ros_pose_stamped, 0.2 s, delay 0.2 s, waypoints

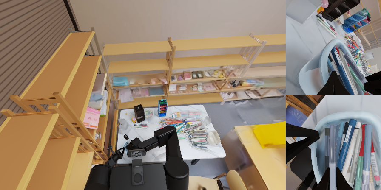R 276 72 158, 14 31 -94, 66 -74 -14, 9. L 288 135 127, 76 -57 -31, -11 -59 80, 0. Camera -125 -39 1252, 67 -2 -74, -7 -100 -3
right_pose: {position: {x: 0.2761, y: 0.0716, z: 0.1577}, orientation: {x: -0.923, y: -0.343, z: -0.123, w: 0.120}}
right_gripper: {position: 0.0087}
left_pose: {position: {x: 0.2881, y: 0.1350, z: 0.1269}, orientation: {x: 0.798, y: 0.145, z: 0.396, w: 0.431}}
left_gripper: {position: 0.0000}

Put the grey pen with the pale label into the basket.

right_pose: {position: {x: 0.2780, y: 0.0723, z: 0.1499}, orientation: {x: -0.921, y: -0.349, z: -0.124, w: 0.123}}
right_gripper: {position: 0.0032}
left_pose: {position: {x: 0.2880, y: 0.1347, z: 0.1269}, orientation: {x: 0.798, y: 0.147, z: 0.396, w: 0.429}}
